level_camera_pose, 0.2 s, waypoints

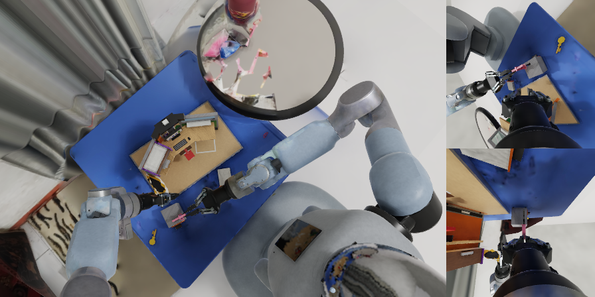R -122 1179 -37, -84 31 -45, 47 1 -88, 6. L -158 1184 28, 54 82 17, -84 55 4, 23. Camera 1304, 0 99 15, 100 0 0
R470795241416531455547501412006 L460796257554582517416555504023

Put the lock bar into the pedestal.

R470796241416531455547501412000
